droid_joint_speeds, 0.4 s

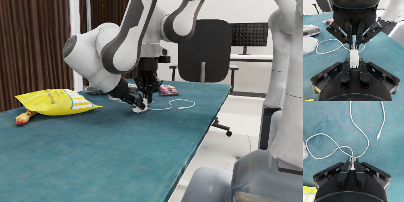R joints 23 24 6 -127 -6 150 98, 479 19 41, 0 0 -100, -94 34 0, 7. L joints -6 35 3 -116 -57 115 105, 497 67 26, -27 -72 -64, -94 35 0, 25. Camera 124 833 244, 37 -90 -23, -92 -39 0

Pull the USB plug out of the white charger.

[-0.05, -0.05, 0.01, -0.09, 0.03, 0.04, -0.07, 1.00, 0.00, 0.00, 0.00, 0.00, 0.00, 0.00, 0.01, 1.00]
